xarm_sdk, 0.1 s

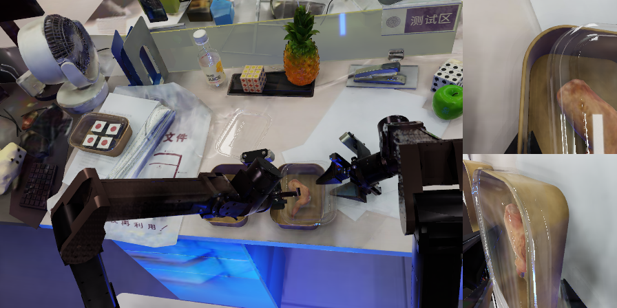R 350 -124 51, -7 84 -54, 1 -54 -84, 47. L 337 -3 31, 57 -16 -81, 1 -98 20, 2. Camera -121 -192 834, 55 31 -77, 18 -95 -24
right.set_servo_cartesian([350.0, -123.7, 51.0, -122.9, 1.9, 3.8])
right.set_gripper_position(455)
left.set_servo_cartesian([336.9, -3.4, 30.7, 166.0, -33.9, 8.7])
left.set_gripper_position(21)

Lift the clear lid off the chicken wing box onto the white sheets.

right.set_servo_cartesian([352.6, -125.4, 54.0, -123.4, 1.2, 3.3])
right.set_gripper_position(217)
left.set_gripper_position(0)
